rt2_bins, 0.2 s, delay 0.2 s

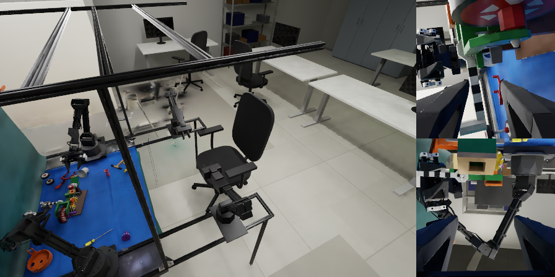R 82 -171 172, 13 92 -36, -99 13 -4, 49. L 216 93 129, -66 -71 -25, 20 15 -97, 27. Camera -346 1033 1182, -32 -70 -63, -91 42 0

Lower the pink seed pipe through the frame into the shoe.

0 110 126 123 119 124 154 66 127 142 130 145 104 124 124
